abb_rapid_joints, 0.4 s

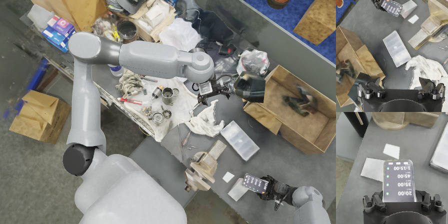R joints 63 38 -146 85 35 22 -42, 401 -407 98, -8 24 -97, 95 31 0, 72. L joints 129 53 -107 -98 -27 15 63, 499 15 390, 17 -41 -90, -74 55 -39, 89. Camera 145 -20 1322, 19 17 -97, 66 -75 0
T_ROB_R: MoveAbsJ [62.8,38.1,-146.2,85.3,35.3,22.1,-42.3], vmax, fine, tool0;
T_ROB_R: g_MoveTo 72.1;
T_ROB_L: MoveAbsJ [128.5,52.8,-107.4,-97.6,-26.9,15.3,62.7], vmax, fine, tool0;
T_ROB_L: g_MoveTo 88.7;

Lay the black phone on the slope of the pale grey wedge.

T_ROB_R: MoveAbsJ [65.1,39.8,-145.7,92.2,19.8,23.4,-38.5], vmax, fine, tool0;
T_ROB_R: g_MoveTo 55.6;
T_ROB_L: g_MoveTo 89.1;
